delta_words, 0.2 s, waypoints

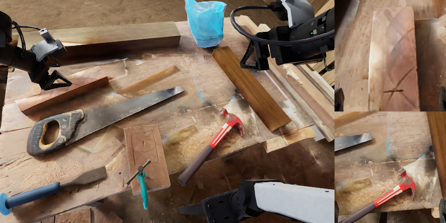R 252 247 299, -12 89 44, 96 0 27, 98. L -294 475 405, 50 79 36, 58 1 -82, 94. Camera 567, 11 85 51, 99 -13 0

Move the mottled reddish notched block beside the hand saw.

R right 0 L left 4 down 30 near 6 tipnear 2 tipright 1
